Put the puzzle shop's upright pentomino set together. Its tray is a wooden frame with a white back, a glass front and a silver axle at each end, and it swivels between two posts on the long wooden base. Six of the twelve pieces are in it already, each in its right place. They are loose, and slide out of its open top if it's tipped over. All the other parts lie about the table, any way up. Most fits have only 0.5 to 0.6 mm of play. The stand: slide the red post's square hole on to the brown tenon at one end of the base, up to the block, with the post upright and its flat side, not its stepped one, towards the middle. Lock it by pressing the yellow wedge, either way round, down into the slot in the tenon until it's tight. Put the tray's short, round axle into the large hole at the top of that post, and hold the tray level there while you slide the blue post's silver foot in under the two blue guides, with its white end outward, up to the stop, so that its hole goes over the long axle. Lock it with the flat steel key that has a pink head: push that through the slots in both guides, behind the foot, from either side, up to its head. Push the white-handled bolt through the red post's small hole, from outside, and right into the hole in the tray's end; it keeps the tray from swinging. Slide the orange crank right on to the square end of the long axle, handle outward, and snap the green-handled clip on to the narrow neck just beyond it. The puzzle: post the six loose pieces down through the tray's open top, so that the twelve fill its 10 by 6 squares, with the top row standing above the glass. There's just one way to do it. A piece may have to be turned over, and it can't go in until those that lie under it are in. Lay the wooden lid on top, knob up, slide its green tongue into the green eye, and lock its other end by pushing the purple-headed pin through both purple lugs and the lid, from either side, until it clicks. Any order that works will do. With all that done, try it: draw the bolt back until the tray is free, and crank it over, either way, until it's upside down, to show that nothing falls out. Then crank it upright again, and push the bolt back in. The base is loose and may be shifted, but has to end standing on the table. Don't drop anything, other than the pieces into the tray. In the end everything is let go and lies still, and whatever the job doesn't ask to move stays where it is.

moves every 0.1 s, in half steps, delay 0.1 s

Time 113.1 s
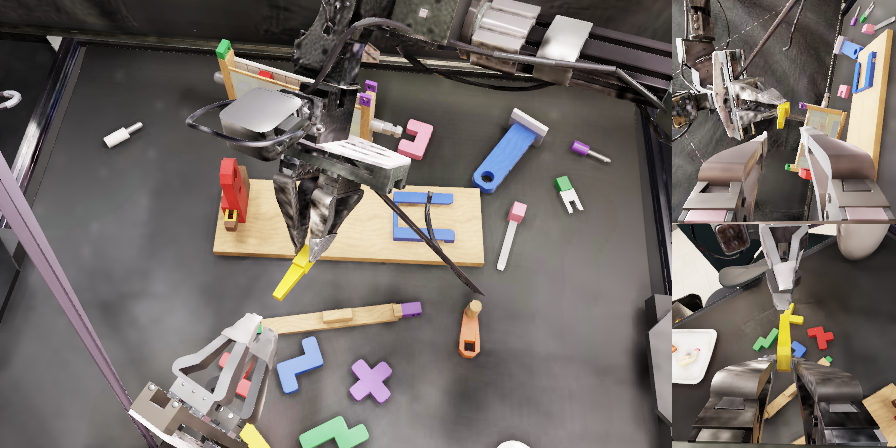C564 R492627301480569431583475451012 L483626287552500586482402511027

L498492502
L500496502
hold
hold
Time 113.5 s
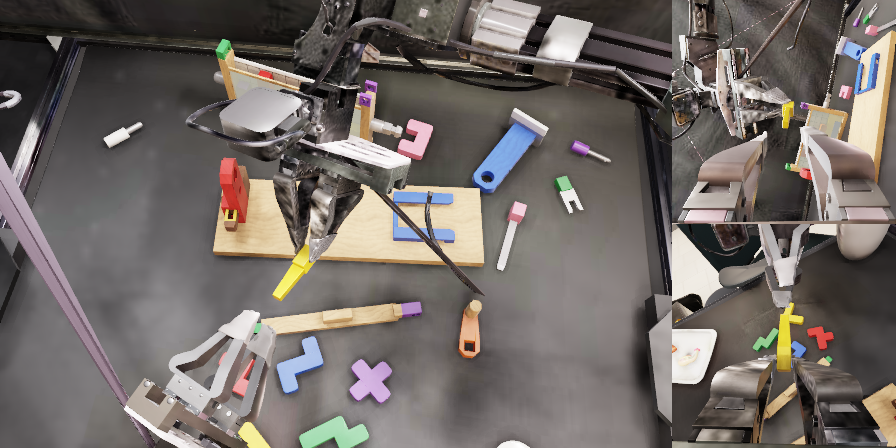C564 R492627301480569431583475451012 L483625287552500586480403511027

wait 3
L507502511494502505500
L514504525489504509500
L517504531487504511500
L510504523493502509500
L508504517497502506500
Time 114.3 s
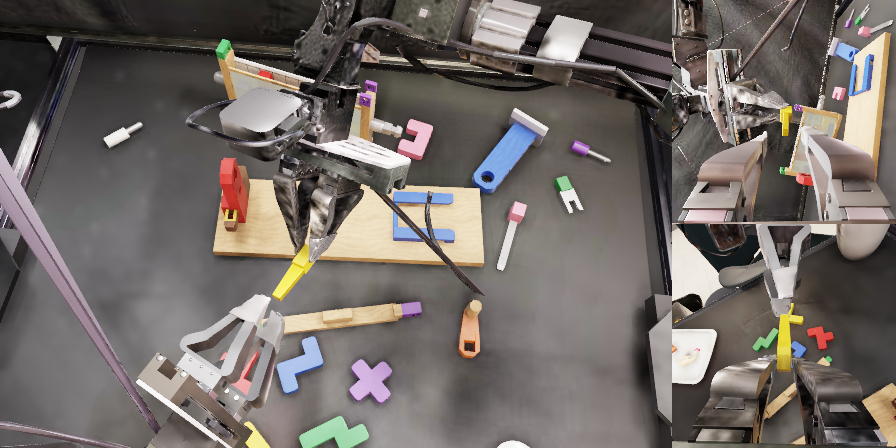C564 R492627301480569431583475451012 L485625291553507585484403518027

L509504515
L509504515
L509504515
L509502515
